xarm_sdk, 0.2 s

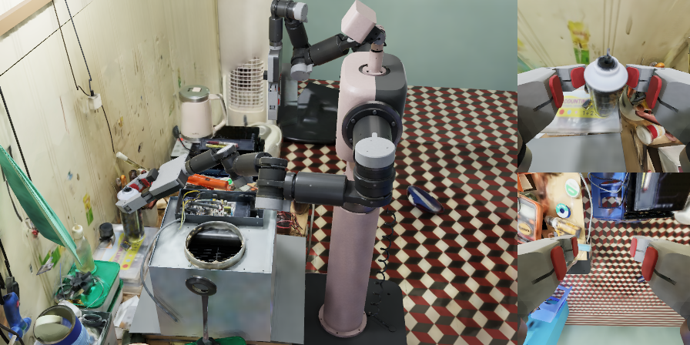R 339 -422 286, 0 1 -100, -2 -100 -1, 106. L 768 158 232, 85 -2 -53, -2 -100 0, 51. Camera 123 1552 1344, 12 -82 -56, -99 -14 0
right.set_servo_cartesian([338.5, -422.0, 286.1, -179.7, 0.0, -1.1])
right.set_gripper_position(849)
left.set_servo_cartesian([768.0, 157.8, 232.2, 179.8, -57.8, -0.9])
left.set_gripper_position(408)

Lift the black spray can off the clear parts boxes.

right.set_servo_cartesian([338.6, -422.1, 286.1, -179.6, -0.1, -1.1])
right.set_gripper_position(850)
left.set_servo_cartesian([767.8, 157.6, 232.2, 180.0, -57.7, -1.0])
left.set_gripper_position(17)
